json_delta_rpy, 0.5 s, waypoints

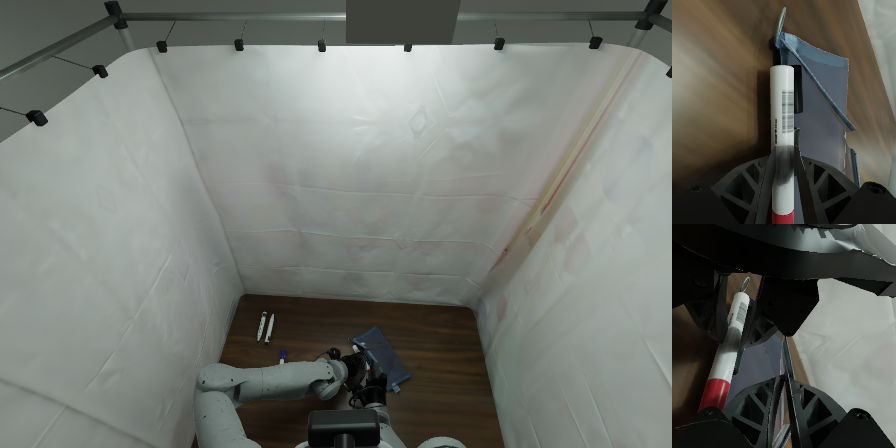R 381 -118 61, 97 -7 -24, 20 -37 91, 6. L 404 -80 22, 47 -54 -70, 34 -62 71, 16. Camera -64 -1 1250, 69 1 -72, -1 -100 -2

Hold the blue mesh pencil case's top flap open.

{"right": {"position": {"x": 0.0, "y": 0.0, "z": -0.2}, "rotation": {"roll": 0.0, "pitch": 0.1, "yaw": 0.0}, "grip": 0.00}, "left": {"position": {"x": 8.8, "y": -20.8, "z": -1.2}, "rotation": {"roll": -6.3, "pitch": -3.1, "yaw": 0.1}, "grip": 0.37}}
